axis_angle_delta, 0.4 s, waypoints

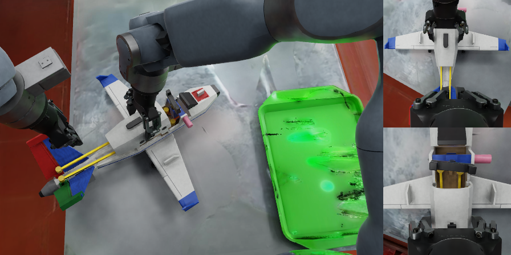R 486 25 112, -5 24 -97, -98 -20 0, 72. L 444 150 245, 4 -16 -99, -98 -20 -1, 13. Camera 113 41 900, 38 -16 -91, -38 -92 0

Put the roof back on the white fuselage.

right position: -0.1 0.1 -1.5; rotation: 0.82 0.53 -0.21 0.4; gripper: 3.1
left position: 0.0 0.0 0.0; rotation: 0.61 -0.37 0.70 0.1; gripper: 1.3
